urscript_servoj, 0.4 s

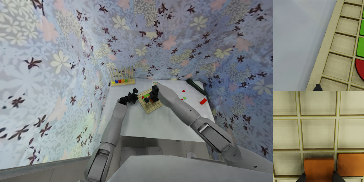R joints -26 -22 46 76 56 -6 82, 559 -106 22, 0 -1 -100, 88 47 0, 23. L joints 4 6 -12 -75 -12 15 35, 614 50 19, 60 -59 -55, -71 -71 -1, 0. Torso joints -205. Base. Camera 162 61 824, 53 0 -85, -1 -100 0
servoj([-0.4549, -0.3853, 0.8016, 1.3282, 0.9836, -0.1050, 1.4320]) # right
rq_move(190) # right
servoj([0.0754, 0.1035, -0.2166, -1.3071, -0.2178, 0.2665, 0.6049]) # left
rq_move(255) # left
set_torso([-0.205])
set_base([0.000, 0.000, 0.0000])

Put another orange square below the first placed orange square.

servoj([-0.4545, -0.3842, 0.8016, 1.3311, 0.9824, -0.1023, 1.4320]) # right
rq_move(210) # right
servoj([0.0698, 0.1047, -0.2193, -1.3008, -0.2258, 0.2851, 0.5988]) # left
set_base([0.000, 0.000, -0.0001])
